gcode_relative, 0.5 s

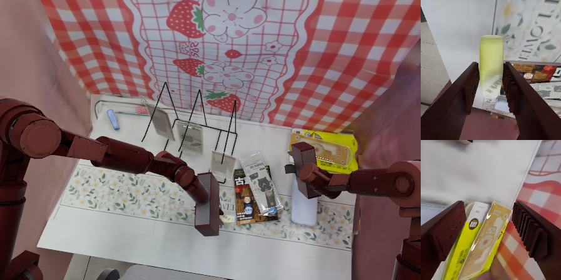R 525 -273 91, 56 19 -81, 74 32 59, 47. L 282 -44 122, -11 -33 -94, 98 12 -16, 24. Camera 85 -44 1146, 41 6 -91, 14 -99 0

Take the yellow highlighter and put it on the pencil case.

T1 G91 G1 X-103.6 Y106.0 Z34.4 A-9.4 B3.6 C56.2 S47.7
T2 G91 G1 X0.0 Y0.0 Z0.0 A0.0 B0.0 C0.0 S17.6
